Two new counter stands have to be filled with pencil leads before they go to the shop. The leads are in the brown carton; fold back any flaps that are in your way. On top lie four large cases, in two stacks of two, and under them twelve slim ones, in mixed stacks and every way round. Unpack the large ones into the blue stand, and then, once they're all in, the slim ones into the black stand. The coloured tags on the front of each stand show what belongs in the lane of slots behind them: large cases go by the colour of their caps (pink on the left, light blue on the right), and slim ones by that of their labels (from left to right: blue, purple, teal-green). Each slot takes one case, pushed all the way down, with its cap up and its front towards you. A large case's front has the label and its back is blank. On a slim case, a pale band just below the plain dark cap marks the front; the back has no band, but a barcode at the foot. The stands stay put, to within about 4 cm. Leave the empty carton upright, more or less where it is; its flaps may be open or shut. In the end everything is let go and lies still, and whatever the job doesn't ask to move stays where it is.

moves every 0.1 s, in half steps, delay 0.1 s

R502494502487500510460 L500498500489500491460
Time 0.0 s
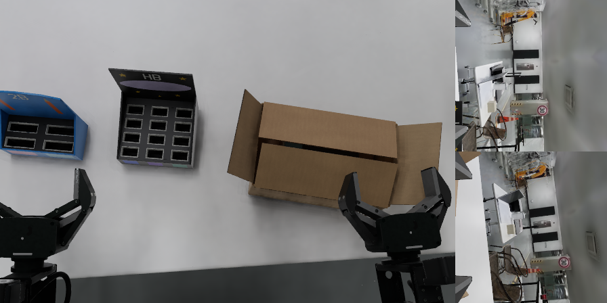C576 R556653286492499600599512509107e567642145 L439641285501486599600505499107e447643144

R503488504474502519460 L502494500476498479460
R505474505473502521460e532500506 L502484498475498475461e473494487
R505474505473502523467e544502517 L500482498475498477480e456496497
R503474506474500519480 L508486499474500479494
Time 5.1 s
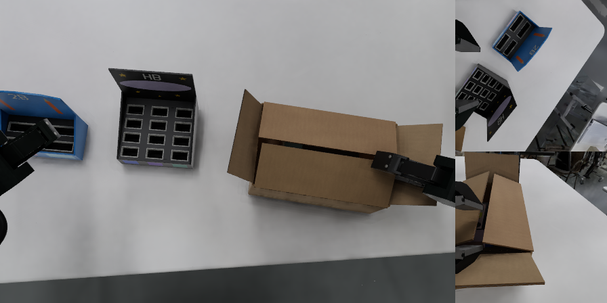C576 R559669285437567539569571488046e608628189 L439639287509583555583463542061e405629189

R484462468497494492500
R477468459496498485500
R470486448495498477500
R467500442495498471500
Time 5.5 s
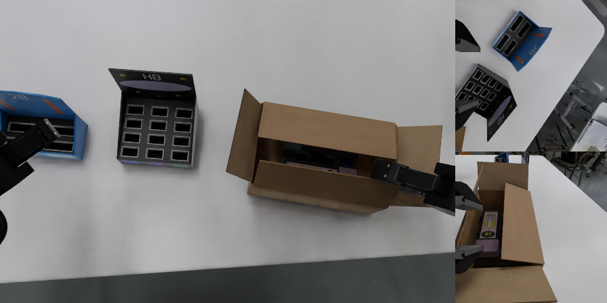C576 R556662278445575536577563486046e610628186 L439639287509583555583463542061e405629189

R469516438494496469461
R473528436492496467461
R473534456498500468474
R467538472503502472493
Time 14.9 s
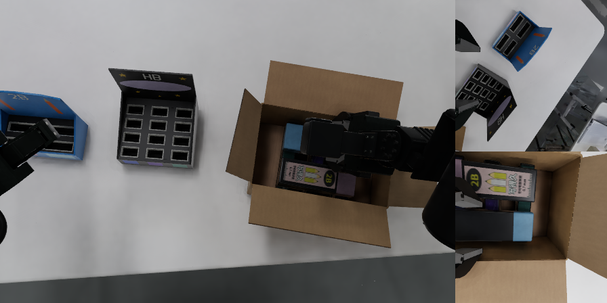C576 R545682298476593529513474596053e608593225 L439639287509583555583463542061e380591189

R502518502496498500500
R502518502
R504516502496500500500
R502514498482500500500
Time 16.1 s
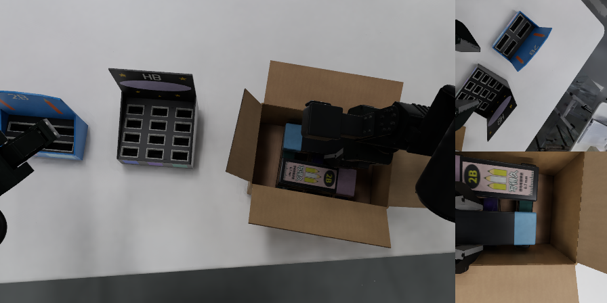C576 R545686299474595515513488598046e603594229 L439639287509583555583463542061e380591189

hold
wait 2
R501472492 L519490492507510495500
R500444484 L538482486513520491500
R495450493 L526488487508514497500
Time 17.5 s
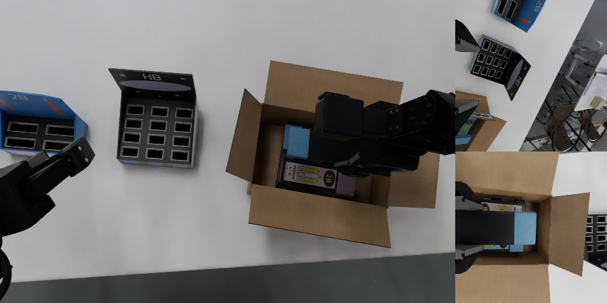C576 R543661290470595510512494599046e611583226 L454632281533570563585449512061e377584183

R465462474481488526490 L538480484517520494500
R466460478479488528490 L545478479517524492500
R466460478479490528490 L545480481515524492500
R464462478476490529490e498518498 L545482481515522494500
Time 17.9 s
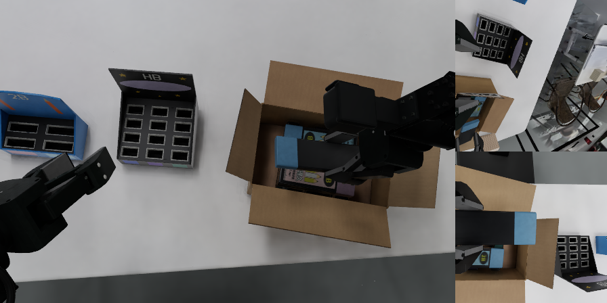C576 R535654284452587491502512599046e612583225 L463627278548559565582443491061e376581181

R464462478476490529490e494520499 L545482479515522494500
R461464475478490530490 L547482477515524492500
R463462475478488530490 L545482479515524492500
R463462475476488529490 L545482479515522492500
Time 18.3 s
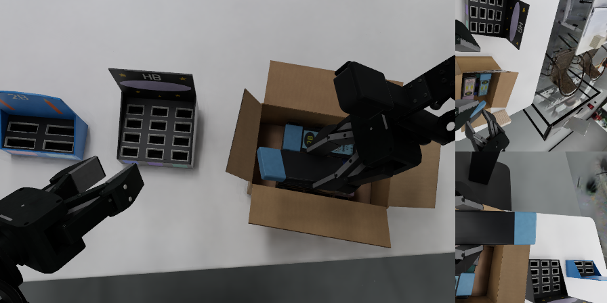C576 R528647278437572471489529595046e611586225 L473623274562548562575441471061e376581181

R463464475477490527490 L547482479517522492500
R463464473479490528490 L549482480515524492500
R463462473478488530490 L547482479515524492500
R477478487488494519490 L525488491509512495500
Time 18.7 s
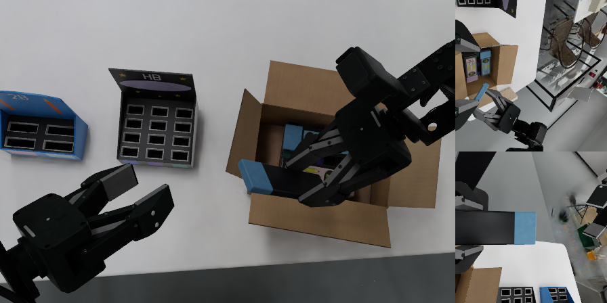C576 R520639271427551454474541587046e608589227 L483618269575536555565442451061e377584182

R481482490488496515490 L521492492506510497500
R478474485486492518490 L527488489511514495500
R476476485488492519490 L527488491511514495500
R485484492493496511490 L515496496504508497500
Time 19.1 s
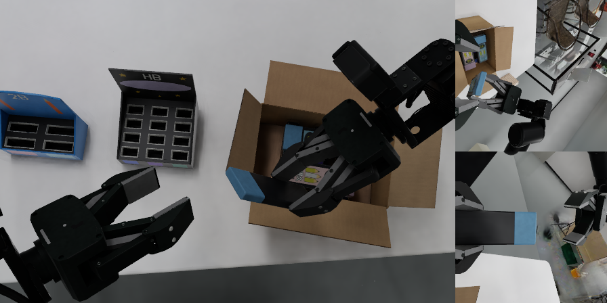C576 R516635268424538447466546582046e605592228 L488616267581531550558443442061e378587183

R489486493495498509490 L512496497504506497500
R489484493493496509490 L515494496506506499500
R489486493493496509490 L515496496504506498500
R489486495495498509490 L513494495504506497500
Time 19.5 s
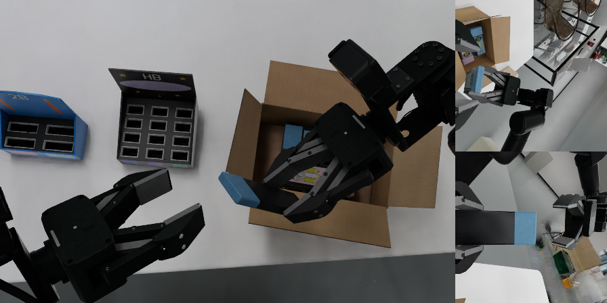C576 R514633267424531443461548579046e603594229 L491614266584528548554444437061e378589184

R489486495495498509490 L510496497504506497500
R489486495495496509490 L510496497504506498500
R489486493495496509490 L512498497504506498500
R494490497497498506490 L506498501
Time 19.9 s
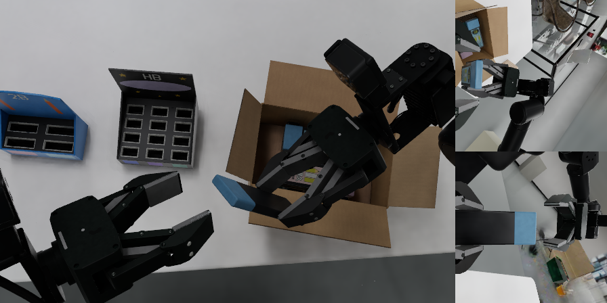C576 R512631265424524440457550575046e602595229 L493613265586524544550445433061e379590185

R498494502
R498494502
R498494502
R500494502
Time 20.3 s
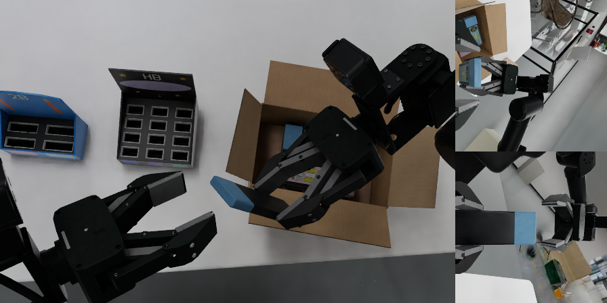C576 R512631265424524440456550575046e601595229 L493613265586524544550445433061e379591185

R500494502
hold
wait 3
L515506506
L529512513498498500500
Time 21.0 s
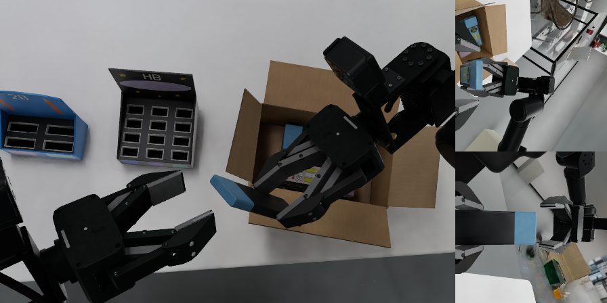C576 R512631265423523440456549575046e601595229 L495614266586524544550446432061e380593187

L534514516
L532514516
L519508508498498500471
L506502503498498500471
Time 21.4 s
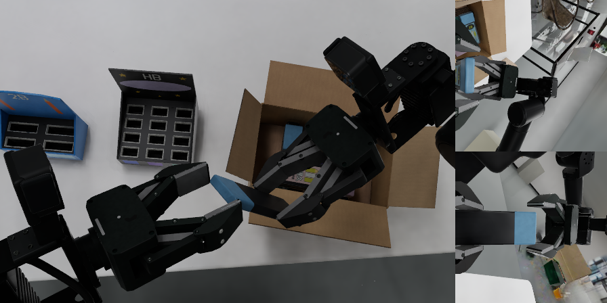C576 R512631265423523440456549575046e601595229 L500616268586525545551445434052e384600191

L500500500500500500481
L500500500500500500487
L500500500500500500487
L500500500500500500488
R500500498500500500515
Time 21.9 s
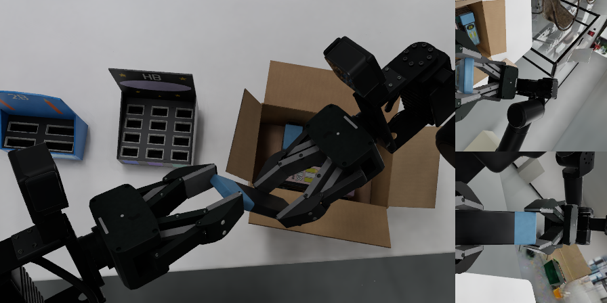C576 R512631265423524440456549575046e601595229 L500616268586525545551445434045e384600191

R500500498500500500515
R500500500500500500512
hold
hold
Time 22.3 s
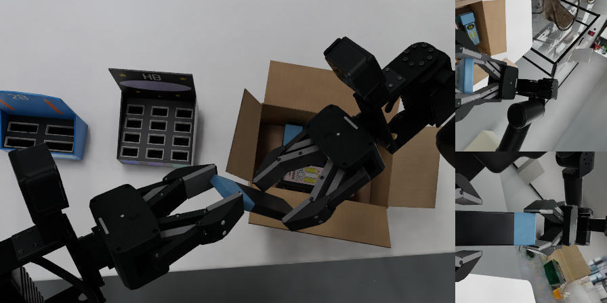C576 R512631265424523440456549575059e602595229 L500616268586525545551445434045e384600191

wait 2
R522494519
R544488535
R555484547
R536502535505504491494 L473506509499494508490
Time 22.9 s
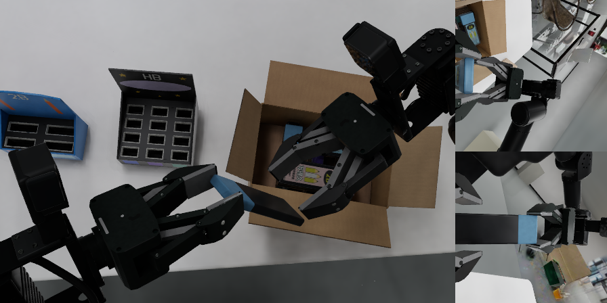C576 R520628270424523440456549575059e602594230 L500616268586525545551445434045e383599190

R517520522510508483494 L444514517498486516490
R515528512509506479500 L431514522498482520490
R512518503504502486500 L461508509499490512490
R507516505506504487500 L461508509499492512490
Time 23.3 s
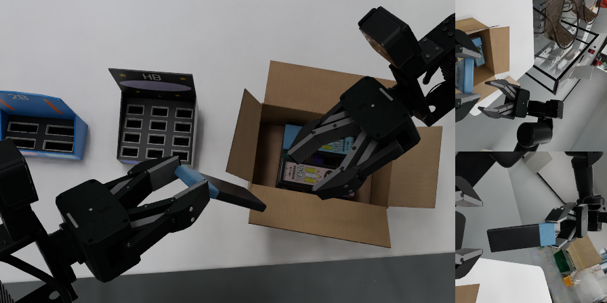C576 R523632274424535444464549579054e603591230 L490619272578534553562450440045e380593187

R511526509508506481500 L444514515496486516490
R515528510509506479500 L431516522498484520490
R509516505505502489500 L460508511499492512490
R509516505505502489500 L460508513499490512490
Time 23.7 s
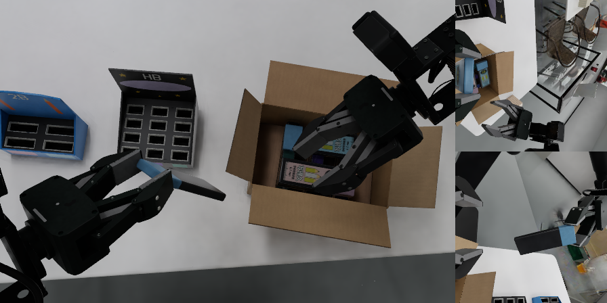C576 R525636276427546450473548583054e604589230 L479622275569543558572455447045e378586184

R513526508508504481500e506480503 L442514517498484516490
R515528510509506479500e506478503 L431514522498482518490
R509516505506504487500 L458508513497490512490
R509518505506504487500 L458508513499490512490
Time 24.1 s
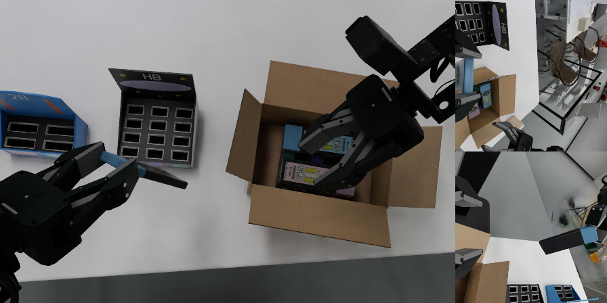C576 R527640278431557455481546587054e604586230 L469625278558552563581462456045e377582182

R513526508508504483500 L441512519498486516490
R515528510509506479500 L429516522498484520490
R509518505504504486500 L458508513499490512490
R510516503505502489500 L458508513499490512490
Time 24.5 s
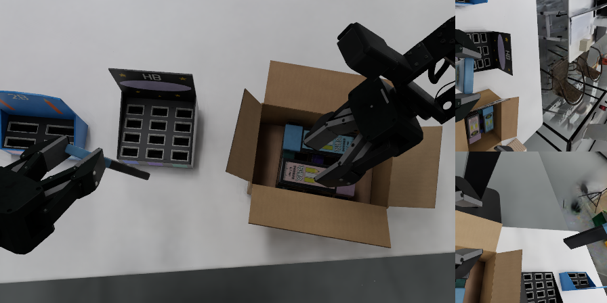C576 R529645281436567461489543590054e605584230 L458628281546558567589471464045e376579181

R513526508508504483500 L442514517496486516490
R515528510509506479500 L429514524498482518490
R509518505506504487500 L458506515499490512490
R506516503506502487500 L458508513499490512490
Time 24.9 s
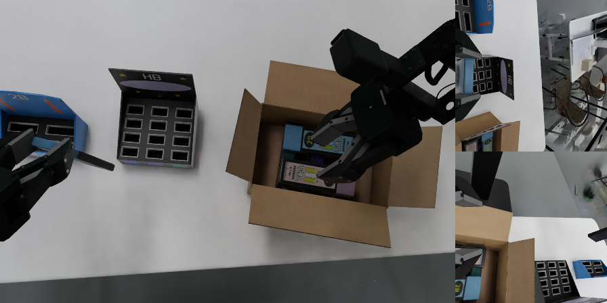C576 R531649283443575467497538592054e604583231 L447631284533564569594480473045e376578181

R513526508506504481500 L441510519498484516490
R513528510509504479500 L431514520498484520490
R507518505505502489500 L460506513499492510490
R508518503506504487500 L462512516499490510490
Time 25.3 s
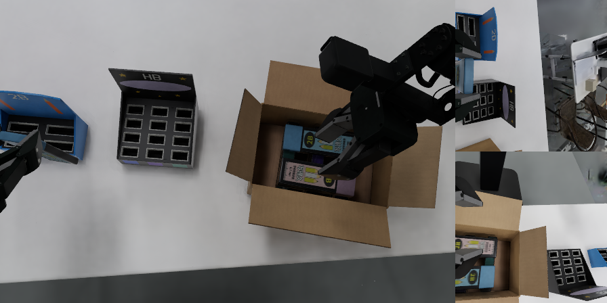C576 R533653285451583473504533594054e603582232 L436634287520568571598490482045e376579181

R513528510509506479500 L447524520498486516490
R511526507508504481500 L449526518498488514490
R509530505508504483500 L470544515497492508490
R511538505508504483500 L484564512498496504490
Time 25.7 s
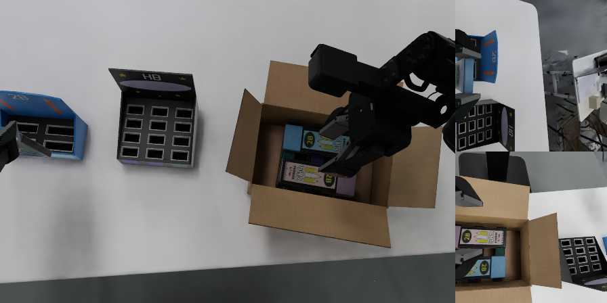C576 R536659288461590481513525596054e602582233 L426639292508570571600499490045e377582183

R508538501506502485500 L493572507498498502490
R506524497501502490500 L496542503
R501526492 L500534502
R501532492 L499534506
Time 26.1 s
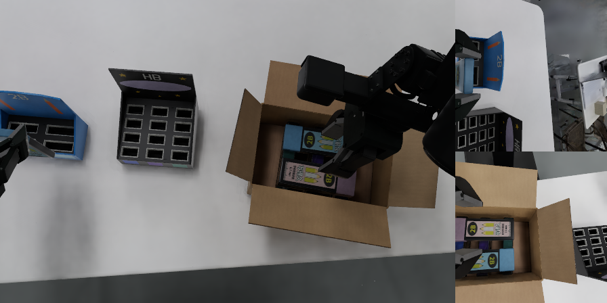C576 R537664288467593484516522596054e600583234 L425649293506570571600500491045e378587185

R503534490500500498500 L502540500
R503528494 L502532502
R501522494 L502526502
R501520494500500496500 L502520500
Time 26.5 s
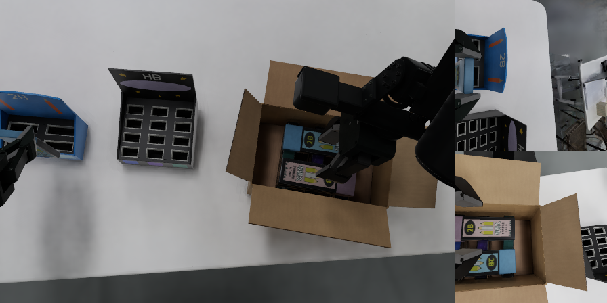C576 R537669287468593485516521596054e600585233 L425655294506570571600500491045e379590186

R503518494 L502518500
R501518494 L502518500
R501518494 L502518500
R503516494 L500518502
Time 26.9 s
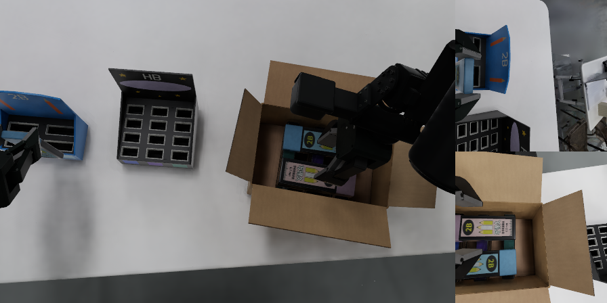C576 R537671287469594485516521596054e599586233 L426658294506570571600500491045e380592186

R502512496 L500512500
R502508498e500512496 L500506498
R502506498
R498504496
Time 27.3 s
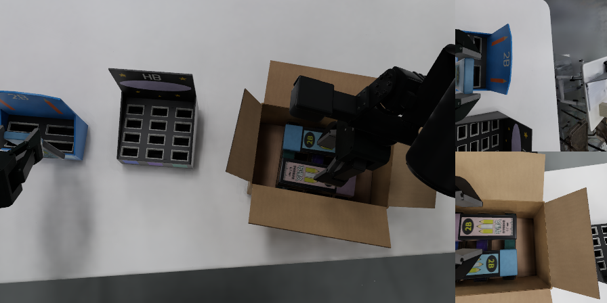C576 R537673287469594485516520597054e599587233 L425659295506570571600500491045e380593186

R500502496
hold
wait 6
R498504502 L501500506
R494506501 L503500512
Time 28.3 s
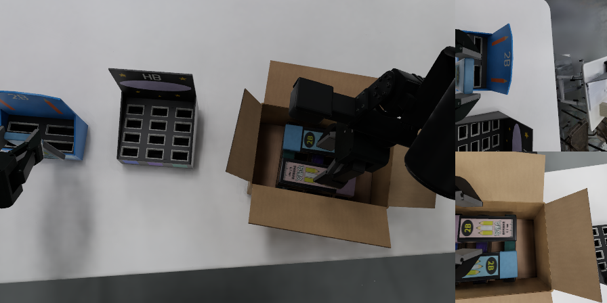C576 R537673286469594485517521596054e599588233 L426660295507570571600500491045e380593187

R490508501498500500500 L500500516
R490508503 L500500516
R490510501498500502500 L500502516
R490510501 L500502516
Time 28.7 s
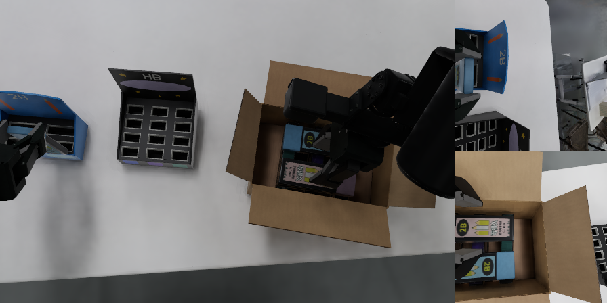C576 R536675286469594484517522596054e597589234 L426660298507570571600500491045e381595188

R490510501498500500500 L498500516
R488508501498500500500 L500500516
R490508501496500502500 L500500516
R492510501 L500500516
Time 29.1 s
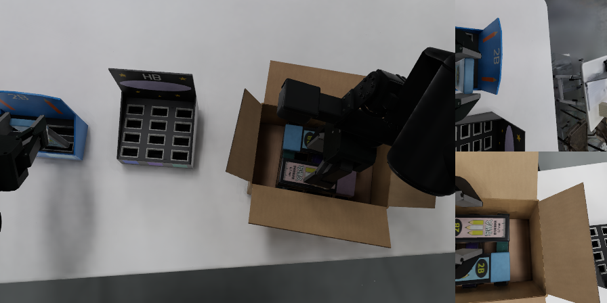C576 R534676286469593482517524596054e595590234 L427661301507570571600500491045e383597190

R490510501 L498500516
R490510499 L500500516
R490510501498500500500 L500502516
R492512501 L500502516
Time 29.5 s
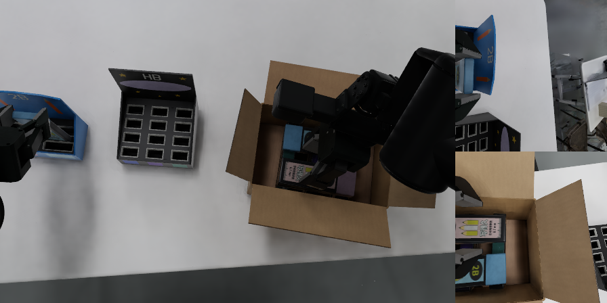C576 R532678287469593481517525595054e593591235 L427661304507570571600500491045e384599193

R492512499 L498502514
R494512499 L499504512
R494514499498500500500 L499508512
R496512498 L499510510
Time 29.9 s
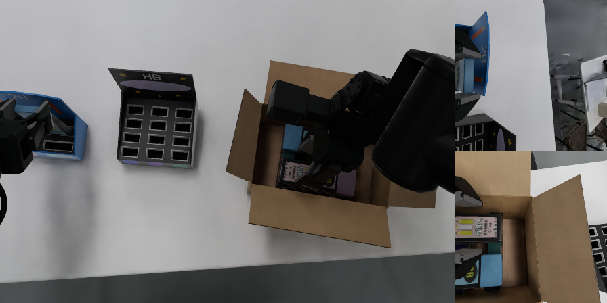C576 R531680286469593481517525595054e591593235 L427662306507570571600500491045e385600194

R498512496 L499510506
R498514498 L500512502
R498514498 L500514502
R498514496 L498516500
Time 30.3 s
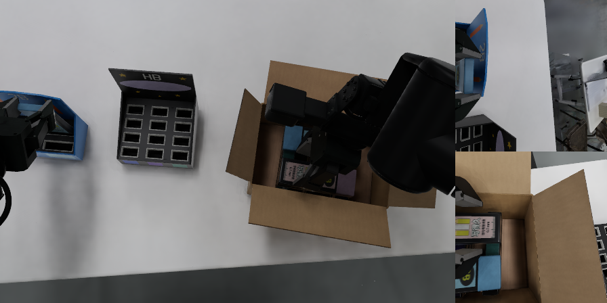C576 R530682286469593480517526595054e590594235 L427664307506570571600500491045e386602195

R500514498 L498516500
R500514498 L498516500
R498514498504500500500 L498516500
R498512498506500499500 L498516500
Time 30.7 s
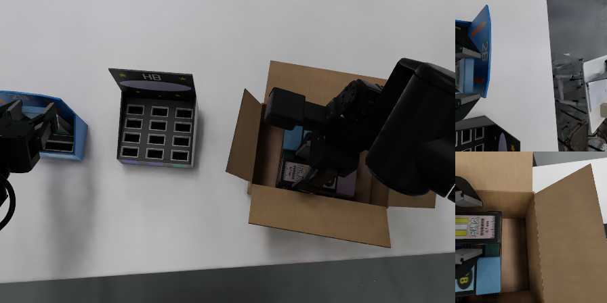C576 R531685285469593482517525595054e591595235 L427667307507570571600500491045e387603195

R498510496506500499500 L500516500
R498506498512500499500 L500516500
R500504498516500498500 L498516500
R498502498516500498500 L498516500
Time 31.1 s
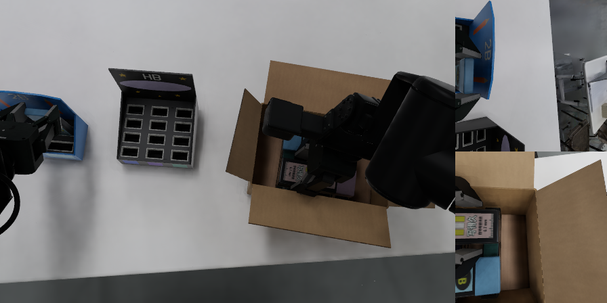C576 R531687285470595490518516597054e593596233 L427670307507570571600500491045e387604195

R498502498510498499478 L498510500500500502514
R498500498502498500478 L498504500500500502508
R500500500500500500485 L498500500500500500505
R498500500500500500487
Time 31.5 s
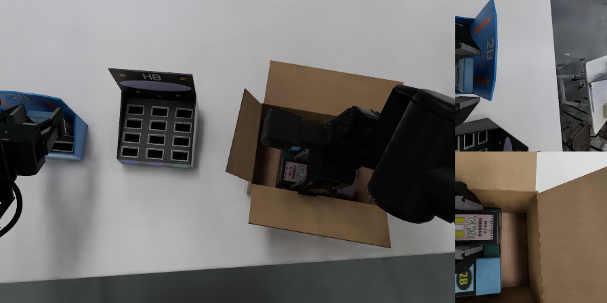C576 R530687285471595494517512598046e595596232 L427671307506570571600500491053e387604195

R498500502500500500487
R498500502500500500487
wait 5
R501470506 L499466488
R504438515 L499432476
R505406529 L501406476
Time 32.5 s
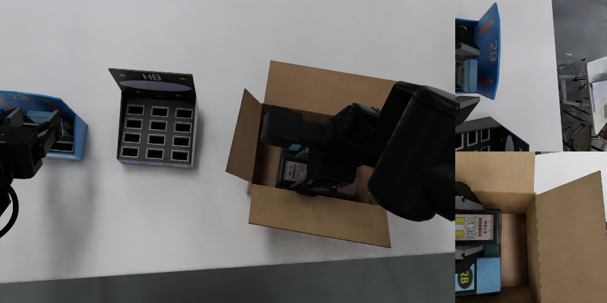C576 R531682286471595493517513598046e595593233 L426666304506571570600500491053e385601193

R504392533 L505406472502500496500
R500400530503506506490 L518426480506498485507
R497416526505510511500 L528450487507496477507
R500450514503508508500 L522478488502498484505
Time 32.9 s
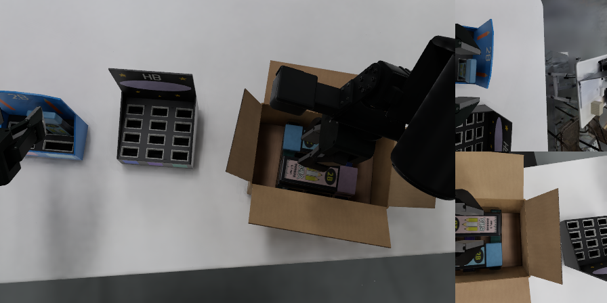C576 R531663291467594495520513597033e597586234 L430651299512568572599490493058e381593189

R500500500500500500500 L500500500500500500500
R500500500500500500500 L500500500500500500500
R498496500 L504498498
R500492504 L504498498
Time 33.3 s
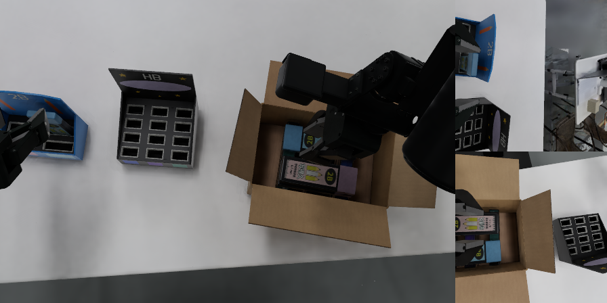C576 R530661292466594495521512597032e598585234 L430651299513568572599488494059e380592188

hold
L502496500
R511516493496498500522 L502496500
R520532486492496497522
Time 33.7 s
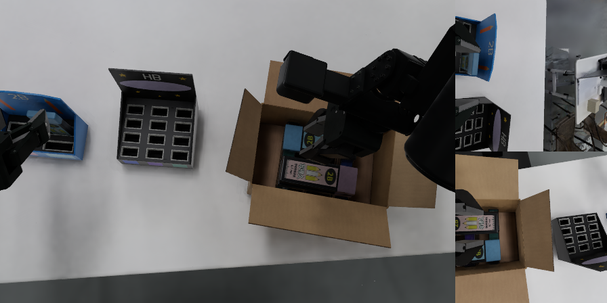C576 R530661291466594494520513597039e599585234 L430651299513568572599488494059e380592188

R526540485493496495514
R517526490
R513520491496500498500
R513522491494498497500
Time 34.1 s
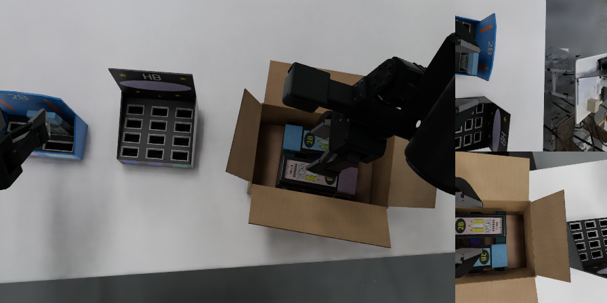C576 R534667289468594490519516597053e599586233 L430650299513568572599488494059e380592188

R513522491
R511518493
R511516493496500500500
R509516493
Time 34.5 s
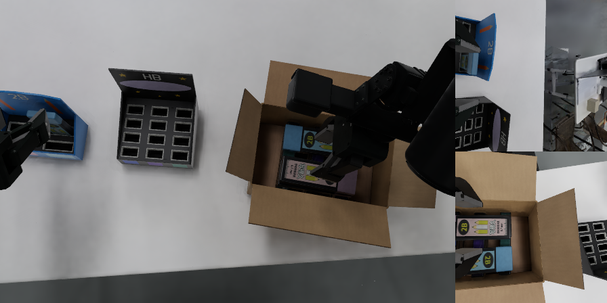C576 R536670288468594487518519597053e599587233 L430650299513568572599488494059e380592188

R509516495496498498500
R509516495
R504510497
R502506498
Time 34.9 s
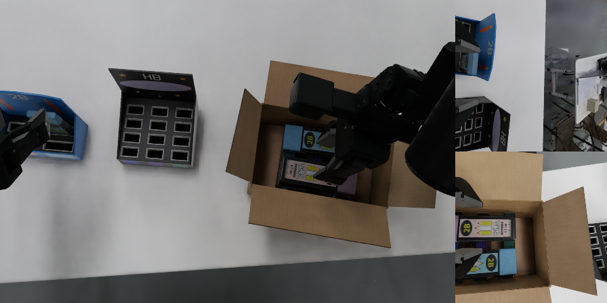C576 R537672287469594486517520596053e599588233 L430650299513568572599488494059e380592188

R502504498
R502504498
R502504498
R502504498
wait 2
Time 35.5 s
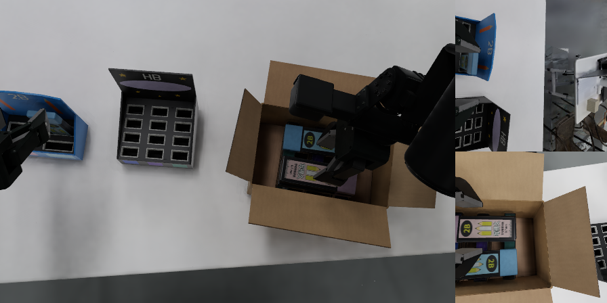C576 R537672287469594485517520596053e599588233 L430650299513568572599488494059e380592188

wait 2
R496504500502500500500
R490508501504500498500
R488508499504500498500
R484506498506500501500
